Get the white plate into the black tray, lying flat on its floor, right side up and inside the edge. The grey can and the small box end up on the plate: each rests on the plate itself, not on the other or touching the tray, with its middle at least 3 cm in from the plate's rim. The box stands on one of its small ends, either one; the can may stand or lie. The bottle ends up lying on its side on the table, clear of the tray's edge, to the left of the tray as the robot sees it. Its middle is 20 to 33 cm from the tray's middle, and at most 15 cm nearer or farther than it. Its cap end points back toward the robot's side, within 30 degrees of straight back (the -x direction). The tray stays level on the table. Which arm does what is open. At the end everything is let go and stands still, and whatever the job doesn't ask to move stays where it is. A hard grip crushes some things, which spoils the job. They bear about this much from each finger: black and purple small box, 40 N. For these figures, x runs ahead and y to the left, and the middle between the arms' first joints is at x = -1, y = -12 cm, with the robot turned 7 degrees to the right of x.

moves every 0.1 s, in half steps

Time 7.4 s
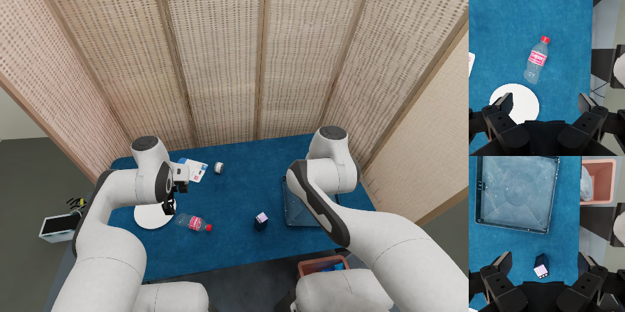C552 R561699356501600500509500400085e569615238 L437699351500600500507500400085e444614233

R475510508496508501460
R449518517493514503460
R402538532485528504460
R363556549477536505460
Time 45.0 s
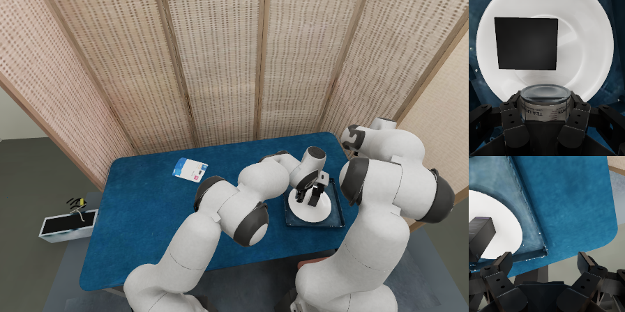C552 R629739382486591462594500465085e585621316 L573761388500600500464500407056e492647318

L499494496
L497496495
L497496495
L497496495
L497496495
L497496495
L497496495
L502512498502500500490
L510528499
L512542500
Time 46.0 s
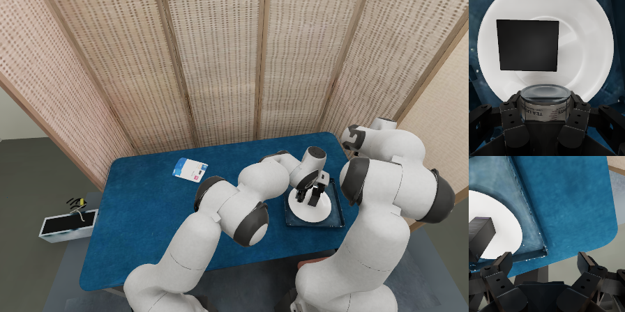C552 R629739382485591462594500465085e585621316 L574761388500600500464500407056e492647318

L516554500502502498490
L516548502
L514538504
L511522506504502501524
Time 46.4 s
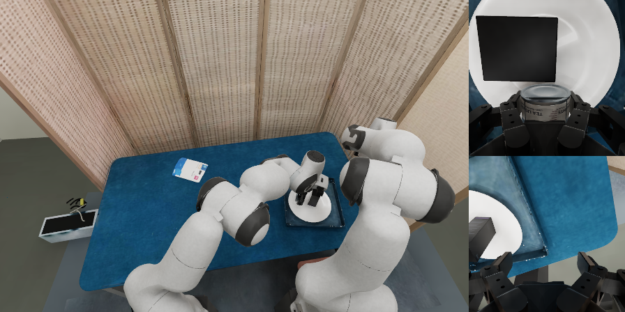C552 R629739382485591462594500465085e585621316 L574766387501600499464500407056e493649319

L511510508504502501524
L511506508504502501524
L509504507504502501516
L502478502501500504500
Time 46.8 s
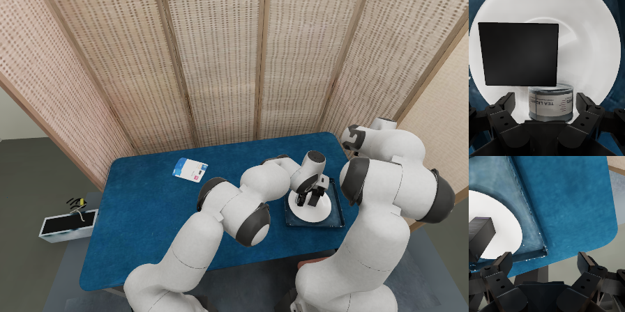C552 R629739382485591462594500465085e585621316 L575766387501600500464500407080e493649319

L492454497497500506500
L490406497497500506500
L487364494497498506500
L488354496500500502505
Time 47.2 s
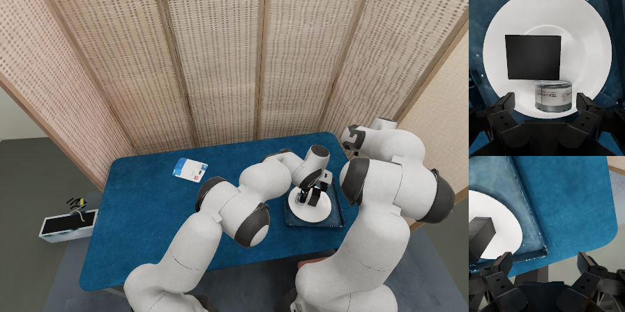C552 R629739382486591462594500465085e585621316 L576756389500600500464500407080e492646318

L491362495500500500505
L489410490
L488456486
L486492484
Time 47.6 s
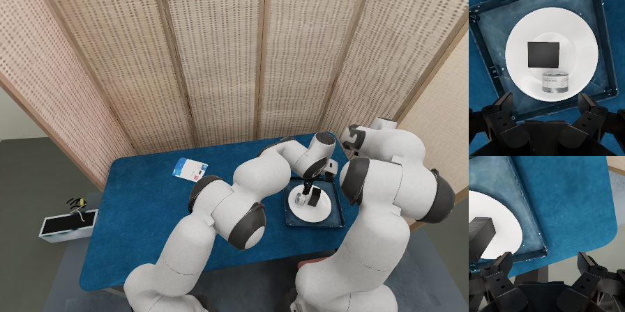C552 R629739382486591462594500465085e585621316 L576741390501600502464502407085e489640315

L486508484495500503500
L488506486
L493502491
L497496495
